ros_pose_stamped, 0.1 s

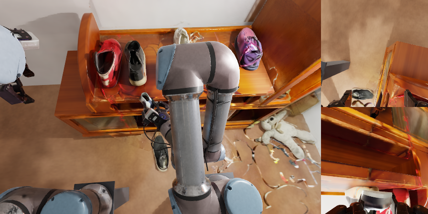R 408 15 700, 81 44 -39, -48 88 0, 44. L 340 351 991, -1 4 -100, 98 21 0, 87. Camera 66 -3 1420, 41 -5 -91, -7 -100 2
right_pose: {position: {x: 0.4076, y: 0.0147, z: 0.7003}, orientation: {x: -0.204, y: 0.808, z: 0.137, w: 0.536}}
right_gripper: {position: 0.0435}
left_pose: {position: {x: 0.3403, y: 0.3510, z: 0.9907}, orientation: {x: -0.627, y: -0.779, z: -0.011, w: 0.016}}
left_gripper: {position: 0.0867}

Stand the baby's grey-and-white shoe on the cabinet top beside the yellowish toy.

right_pose: {position: {x: 0.4292, y: 0.0031, z: 0.7034}, orientation: {x: -0.138, y: 0.824, z: 0.090, w: 0.542}}
right_gripper: {position: 0.0048}
left_gripper: {position: 0.0876}
